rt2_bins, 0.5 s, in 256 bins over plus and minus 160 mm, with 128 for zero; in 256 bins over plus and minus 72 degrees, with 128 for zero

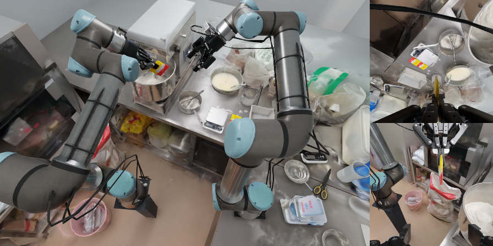R 477 39 1285, -25 66 -71, 94 34 0, 84. L 433 191 1303, 25 -63 -73, 93 37 0, 3. Camera -196 20 1873, 52 3 -85, 8 -100 1

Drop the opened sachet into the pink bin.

0 135 110 153 128 128 128 0 122 168 153 131 129 132 255
